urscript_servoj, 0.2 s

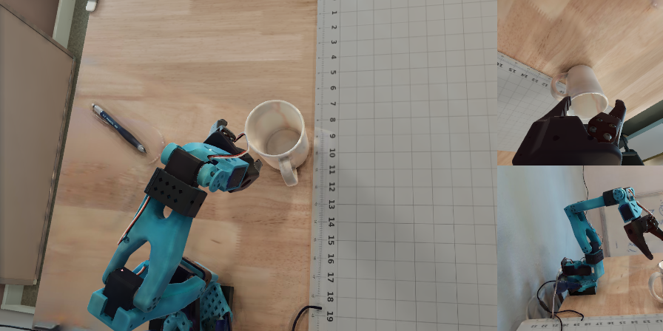R joints 26 -23 17 76 69, 184 -84 124, 32 -15 -94, 74 65 14, 60. Camera 7 -250 742, 25 25 -94, 9 -97 -23
servoj([0.4530, -0.3967, 0.2948, 1.3182, 1.2010])
rq_move(123)

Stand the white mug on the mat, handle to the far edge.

servoj([0.5064, -0.2087, 0.0799, 1.3711, 1.3881])
rq_move(145)
